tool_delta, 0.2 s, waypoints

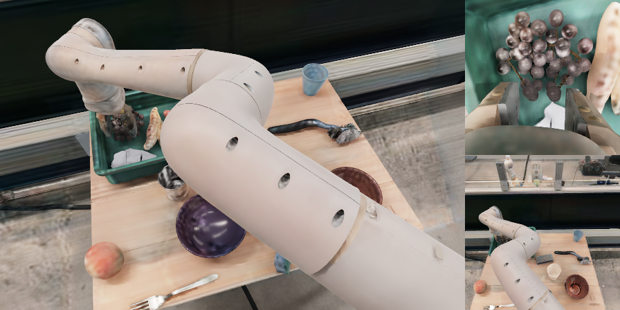R -311 685 535, -5 100 7, 99 5 10, 57. Camera 736, 0 83 56, 100 0 0

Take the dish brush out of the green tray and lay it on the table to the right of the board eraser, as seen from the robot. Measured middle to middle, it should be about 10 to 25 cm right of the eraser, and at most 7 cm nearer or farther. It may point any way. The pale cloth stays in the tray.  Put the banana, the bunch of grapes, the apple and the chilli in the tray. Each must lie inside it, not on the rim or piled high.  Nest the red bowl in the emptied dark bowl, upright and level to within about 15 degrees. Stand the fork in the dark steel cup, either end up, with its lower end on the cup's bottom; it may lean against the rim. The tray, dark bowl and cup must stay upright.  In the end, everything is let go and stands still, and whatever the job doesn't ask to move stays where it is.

R502501487500500500501
